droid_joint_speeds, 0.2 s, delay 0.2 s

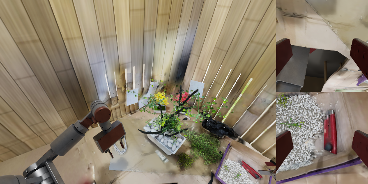R joints 82 -41 -67 -74 70 76 -63, 330 -701 141, 37 22 -90, 53 -85 1, 70. L joints -114 -96 136 -92 -34 110 -102, 398 114 208, -24 -23 -94, 70 -71 0, 69. Torso joints 196. Base. Camera 60 1 930, 76 0 -65, 0 -100 0

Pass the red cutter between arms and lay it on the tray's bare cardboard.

done
